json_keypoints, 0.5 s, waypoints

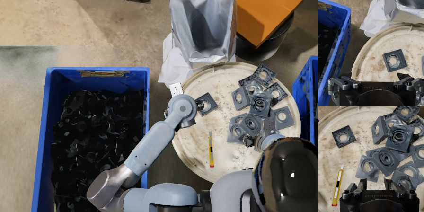R 340 -91 129, 40 8 -91, 10 -99 -4, 39. L 446 155 145, 34 -8 -94, 23 -96 17, 103. Camera -153 253 1718, 36 0 -93, 0 -100 0
{"right": {"points": [291.8, -99.7, 238.3, 337.3, -61.2, 130.0, 343.0, -120.0, 127.7]}, "left": {"points": [405.3, 165.2, 257.0, 460.2, 95.9, 155.0, 432.0, 214.2, 134.2]}}

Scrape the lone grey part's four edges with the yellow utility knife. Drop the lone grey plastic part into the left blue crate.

{"right": {"points": [287.1, 44.3, 190.7, 307.8, 72.5, 72.3, 307.6, 14.3, 72.6]}, "left": {"points": [526.0, 58.1, 190.4, 558.4, 4.5, 70.8, 494.6, 110.1, 69.9]}}
